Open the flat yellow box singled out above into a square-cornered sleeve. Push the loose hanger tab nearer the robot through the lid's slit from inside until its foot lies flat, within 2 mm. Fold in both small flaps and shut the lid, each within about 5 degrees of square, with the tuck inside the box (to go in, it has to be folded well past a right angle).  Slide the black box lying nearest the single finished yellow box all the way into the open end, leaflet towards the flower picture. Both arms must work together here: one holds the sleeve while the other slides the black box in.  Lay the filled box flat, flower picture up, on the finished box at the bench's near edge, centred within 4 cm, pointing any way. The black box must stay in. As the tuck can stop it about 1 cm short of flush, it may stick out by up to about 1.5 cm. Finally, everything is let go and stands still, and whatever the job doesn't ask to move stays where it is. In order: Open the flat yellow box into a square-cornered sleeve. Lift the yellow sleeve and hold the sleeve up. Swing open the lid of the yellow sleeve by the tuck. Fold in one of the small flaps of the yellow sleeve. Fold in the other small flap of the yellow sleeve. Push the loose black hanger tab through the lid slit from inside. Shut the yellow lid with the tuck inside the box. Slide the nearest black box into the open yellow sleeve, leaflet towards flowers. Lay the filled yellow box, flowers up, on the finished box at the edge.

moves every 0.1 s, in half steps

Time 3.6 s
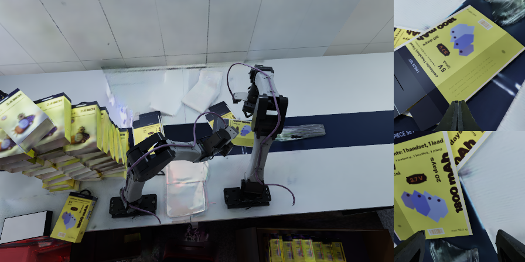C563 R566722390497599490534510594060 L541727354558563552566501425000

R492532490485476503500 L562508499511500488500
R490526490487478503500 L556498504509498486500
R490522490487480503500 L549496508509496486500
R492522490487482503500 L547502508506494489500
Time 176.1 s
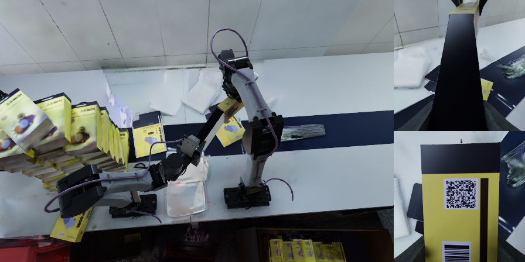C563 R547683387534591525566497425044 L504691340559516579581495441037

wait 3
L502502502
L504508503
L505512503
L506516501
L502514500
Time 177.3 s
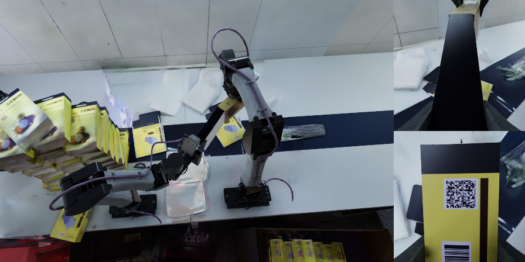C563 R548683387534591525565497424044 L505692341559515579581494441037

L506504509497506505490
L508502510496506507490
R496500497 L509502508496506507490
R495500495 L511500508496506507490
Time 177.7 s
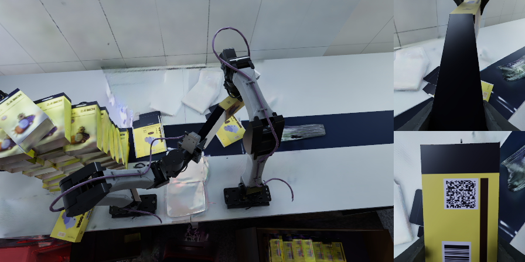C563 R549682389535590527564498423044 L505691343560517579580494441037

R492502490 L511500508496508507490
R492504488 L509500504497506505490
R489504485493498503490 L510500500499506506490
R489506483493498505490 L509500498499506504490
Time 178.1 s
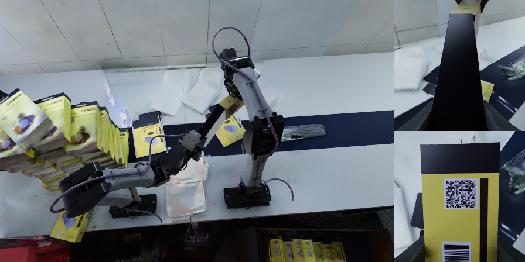C563 R549682390536589529564499423044 L506691344560518578580494440037

R489506483493498505490 L509502498499506504490
R487506483493498505490 L509502496499506504490
R487506483493498505490 L509502496499506504490
R487506483493498505490 L509502496499504504490
R489506483493498505490 L509502498499504504490
R487506483493498505490 L507500497499504504490
R487506483493498505490 L506502499
R487506483493498505490 L507502497499504504490
R487506483493498505490 L507502497499504504490
R487506483493498505490 L507502497499504504490
R487506483493498505490 L504508493499504504490
R487506483493498505490 L502514488499504504490
R487506483493498505490 L499518484
R487506483493498505490 L495524483
R487506483493498505490 L495524483
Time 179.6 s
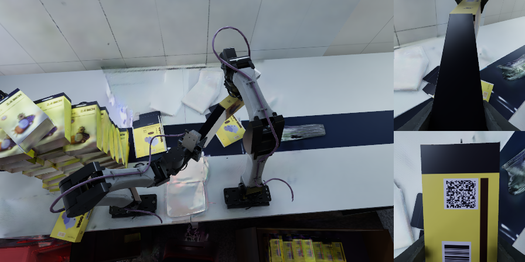C563 R550682390536589528564498423044 L506691344560518578580494440037

R487506485493498505490 L495524485
R488504487495498505490 L495524487499502506490
R488504489495498505490 L495522487499502506490
R488504489495498505490 L498522491499502506490
R488504491495498505490 L499520494499504506490
R488504491495498505490 L501518496498504508490
R488504491495498505490 L504518499498504508490
R488504491495498505490 L506516501498506508490
R488504491495498505490 L509514504498506508490
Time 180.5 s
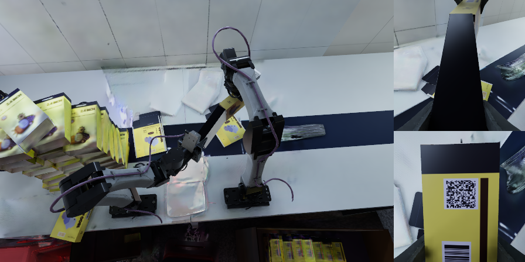C563 R550682389536589528564498423044 L506692344561518577579493439037

R488502491495498505490 L513514505498508508490
R488502489495498505490 L515512505496508507490
R488502487495498505490 L516510503498508508490
R489502485493496505490 L514508503498506508490
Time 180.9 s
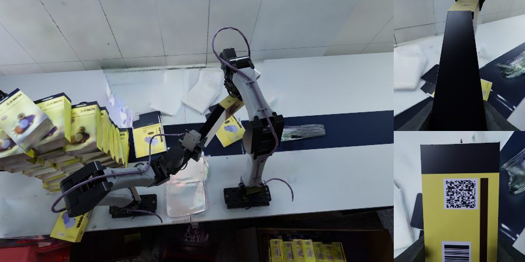C563 R550682390536589528564499423044 L506692344561519577579493439037

R489504485493496505490 L512506501499504506490
R489504485493496505490 L512506501499504506490
R489504483493496505490 L512506501499506506490
R489504483493496505490 L512506501499504506490
R489504483493496505490 L512506501499504506490
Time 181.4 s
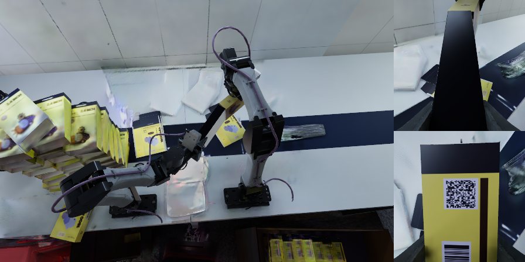C563 R550682390536589529563499423044 L506692345561519577579494439037

R489504483493496505490 L512506501499504506490
R487504483493496505490 L512506501499504506490
R487504483493496505490 L510506500499504506490
R487504483493496505490 L510506500499504506490
R487504483493496505490 L510506500499504506490
R487504483493496505490 L511506498499506506490
R487504483493496505490 L506508493501504504490
R487504483493496505490 L501508488
R487504483493496505490 L495508483501500504490
R487504483493496505490 L490510480
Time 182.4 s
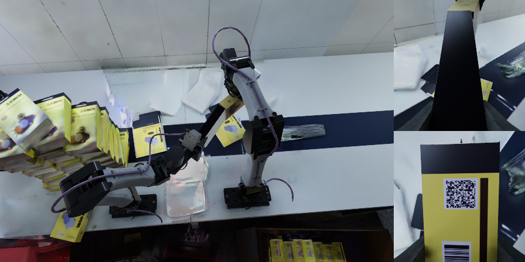C563 R550682390536589528563499423044 L506692344561519577579494439037

R487504483493496505490 L490510480
R489502485493496505490 L486510481502498502490
R492500490 L484512480
R495500493 L484512480504496503490
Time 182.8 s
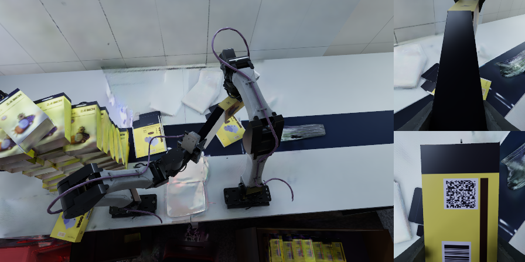C563 R548683388534590526565497424044 L505692342561519577579493439037

R498498498 L487514485
R502496502 L490516490
R503494505 L491518492
R505494505 L491520494
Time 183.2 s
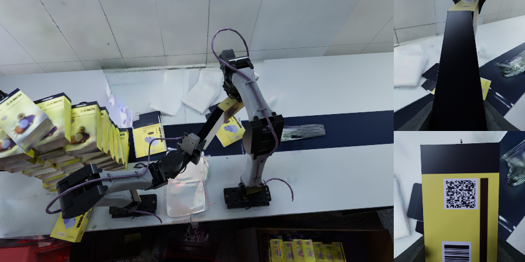C563 R547683387533591524565497424044 L505692341561518577579493439037

R505494507 L493520494
R505494507 L493520494
R505494507 L493520494
R505494507 L491518494
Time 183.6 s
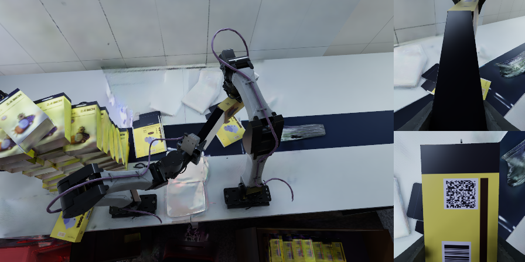C563 R547683387533591524565497424044 L505692341561518577579493439037

R505494505 L491520496
R505494505 L491518494
R505494507505502497490 L493518496
R507494508505502497490 L493516496
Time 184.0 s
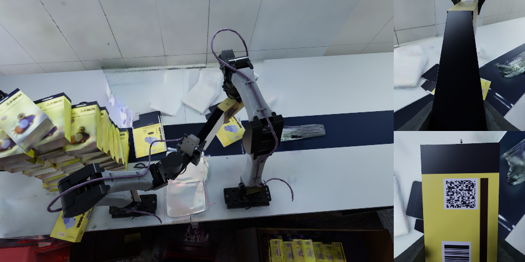C563 R547683387532592524566496425044 L505693340561517578579493440037

R509492508507504497490 L492516498
R509492508507504497490 L494514501
R509494508505504497490 L494514501
R509494508505502497490 L496512501
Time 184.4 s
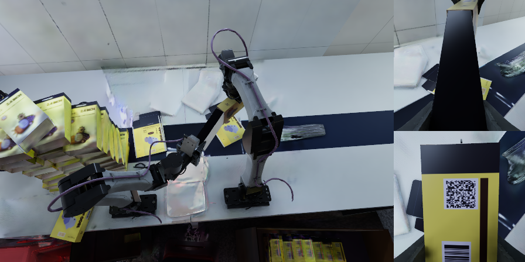C563 R547684387532592524566497425044 L504693340560517578580494440037

R509494508505502497490 L496512501
R509494506 L496510501
R507494506 L496508501
R507494506 L496508501
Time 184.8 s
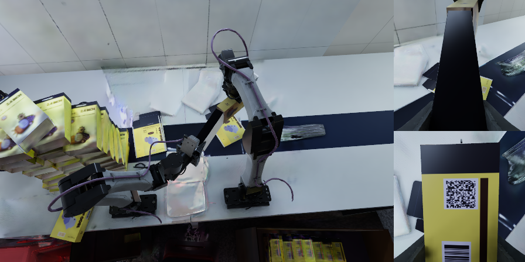C563 R547683387532592524565497424044 L504694340560517578580495440037

R507494506 L498506502
R505494503 L498506502
R504496501 L498504502
R502496500 L498504500
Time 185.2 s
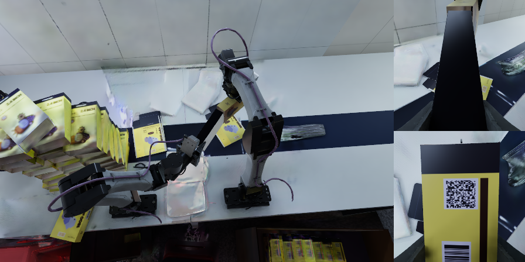C563 R547683387533591525565497424044 L504694340560518578580495440037

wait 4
L501500504
L504498509498502502490
L508496512
L514494513497504504490
L516494513497504504490
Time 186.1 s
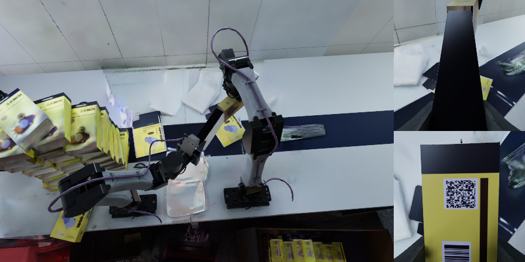C563 R547682388534590526565498424044 L504694341560518578580495440037

R499504496 L517494516495504505490
R497504495 L517492516497506505490
R497506495 L517492516497506505490
R495506493 L517492516497508504490
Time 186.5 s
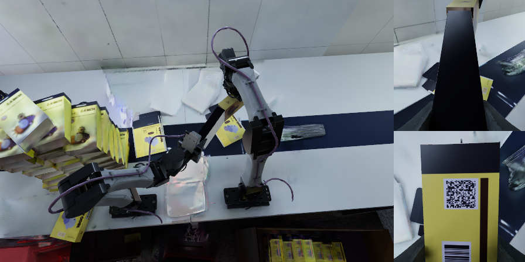C563 R548682389534590527565498424044 L505693343561521577579495439037

R495506493 L517492518497508504490
R497506493 L515490517497510505490
R497504493 L515490517497510505490
R499504494 L515490515497510505490
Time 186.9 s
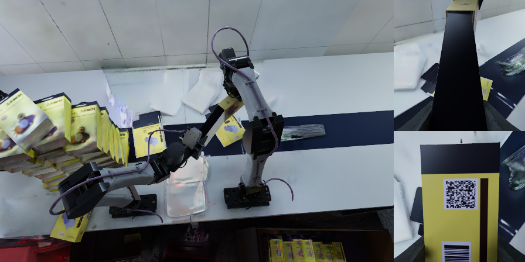C563 R548682389534590527565498424044 L506691346562523575577495437037

R499504494 L515492515497510505490
R499504494 L515490515497508505490
R499504496 L515490515497508505490
R499504496 L515490517497508505490
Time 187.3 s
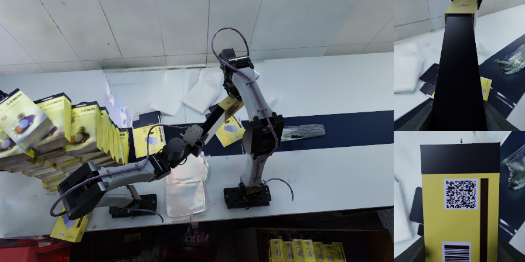C563 R548682388534590527565498424044 L507690348564525573576496435037

R497504495 L515490517497508505490
R497504495 L514490519497508504490
R496504497 L512490519497508504490
R496502497 L511490515498506502490
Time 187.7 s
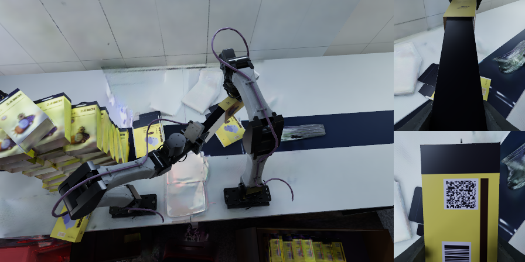C563 R548683388534590526565497424044 L508689350566528570574496432037

L510492510
L509494508
L509494508
L509494508
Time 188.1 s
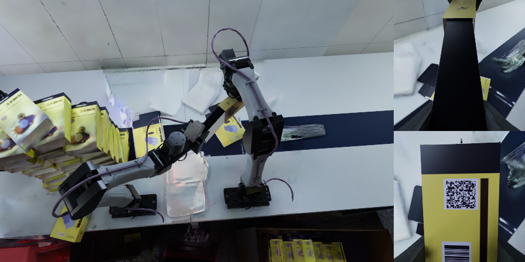C563 R548683388534591526565497424044 L508689350566528569573496432037

L507494508
L505494505
L503496505
L502496502
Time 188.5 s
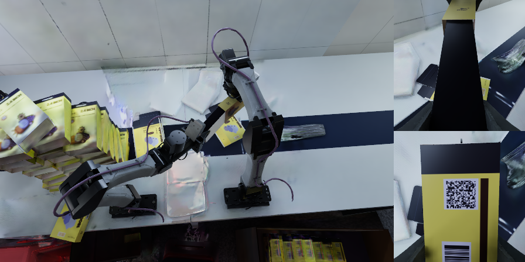C563 R548683388534591525565497424044 L509689351567529569573496431037

L502496502
hold
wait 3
L506494509500502500490
L512490519500504502490
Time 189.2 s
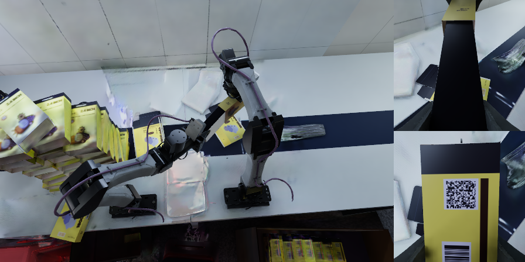C563 R548683388534590526565497424044 L510689352567529568572496431037

L517488526
L519488526500504502490
L519488525
L521486525500502500490
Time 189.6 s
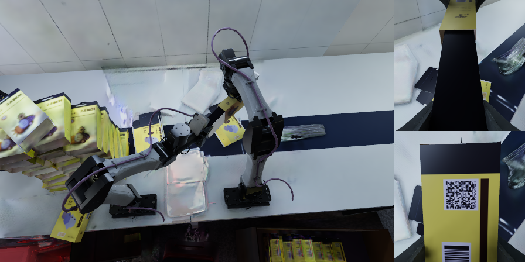C563 R548683388534590526565497424044 L513688356568531567571497429037

L521486525500502500490
L523486525
L523486525
R504500503 L521486525500500498490
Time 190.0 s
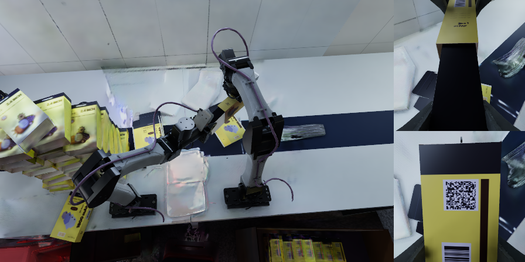C563 R547683388533591525565497424044 L517687360569532565569497428037

R504500503 L521484525
R503498505 L518484522
R503498505 L514486519
R503498505 L507486514
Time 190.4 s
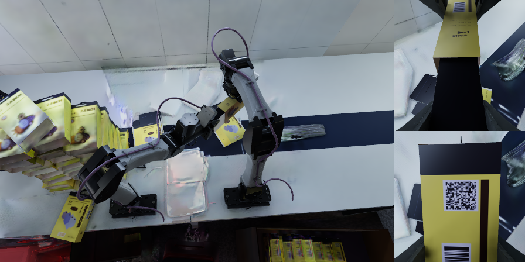C563 R547683387533591525565497424044 L520687362569533564569497427037

R503498505 L507486514501498496490
R503498507 L509486514
R503498505 L511486517
R503498505 L511486517
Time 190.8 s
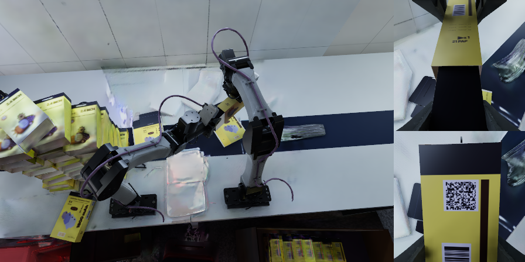C563 R547683387533591525565497424044 L522686364569534564568497427037

R503500505 L506486511
R504500503 L502486509
R504500503 L499488506
R504500503 L499488506
R504500503 L499488506
L499488506
L499488506
L499488504
L499488506
L499488506
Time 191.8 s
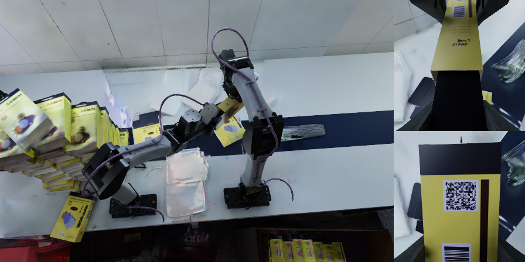C563 R547683387533591525565497424044 L522686365569534563568497427037

L501488504
L501488504
L502488502
L502490502
L502488502
L502490502
L502490502
L502490502
L502490502
L502490502
L500490502
L500490502
L500490502
L500490502
L500492502
